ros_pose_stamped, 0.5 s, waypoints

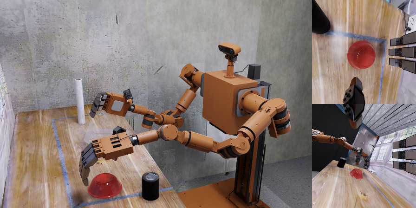R 664 -95 272, -9 100 -2, -87 -7 50, 114, tips -126 -30 148, -225 -161 110, -203 -194 107, -174 -219 95. L 833 213 120, -24 -27 -93, 71 60 -36, 114, tips -129 42 142, -207 170 113, -181 200 111, -153 225 98. Base. Camera 1183 1524 899, -39 -86 -34, -91 41 0
right_pose: {position: {x: 0.6638, y: -0.0948, z: 0.2717}, orientation: {x: -0.388, y: 0.601, z: 0.621, w: 0.322}}
right_gripper: {position: 0.1140}
right_thumb: {thumb_x: -0.1264, thumb_y: -0.0301, thumb_z: 0.1477}
right_index: {index_x: -0.2250, index_y: -0.1610, index_z: 0.1100}
right_middle: {middle_x: -0.2031, middle_y: -0.1940, middle_z: 0.1068}
right_ring: {ring_x: -0.1743, ring_y: -0.2192, ring_z: 0.0947}
left_pose: {position: {x: 0.8331, y: 0.2126, z: 0.1196}, orientation: {x: -0.410, y: -0.893, z: 0.174, w: 0.056}}
left_gripper: {position: 0.1139}
left_thumb: {thumb_x: -0.1294, thumb_y: 0.0418, thumb_z: 0.1416}
left_index: {index_x: -0.2067, index_y: 0.1702, index_z: 0.1126}
left_middle: {middle_x: -0.1813, middle_y: 0.2000, middle_z: 0.1108}
left_ring: {ring_x: -0.1528, ring_y: 0.2247, ring_z: 0.0980}
base: {forward: 0.0000, left: 0.0000, turn_left: 0.000}

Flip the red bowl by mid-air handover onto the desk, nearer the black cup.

right_gripper: {position: 0.1137}
right_thumb: {thumb_x: -0.1263, thumb_y: -0.0301, thumb_z: 0.1477}
right_index: {index_x: -0.2251, index_y: -0.1611, index_z: 0.1099}
right_middle: {middle_x: -0.2032, middle_y: -0.1941, middle_z: 0.1068}
right_ring: {ring_x: -0.1745, ring_y: -0.2193, ring_z: 0.0946}
left_pose: {position: {x: 0.8301, y: 0.2073, z: 0.1320}, orientation: {x: -0.413, y: -0.892, z: 0.176, w: 0.056}}
left_gripper: {position: 0.1136}
left_thumb: {thumb_x: -0.1290, thumb_y: 0.0425, thumb_z: 0.1413}
left_index: {index_x: -0.2071, index_y: 0.1706, index_z: 0.1124}
left_middle: {middle_x: -0.1820, middle_y: 0.2006, middle_z: 0.1102}
left_ring: {ring_x: -0.1533, ring_y: 0.2252, ring_z: 0.0975}
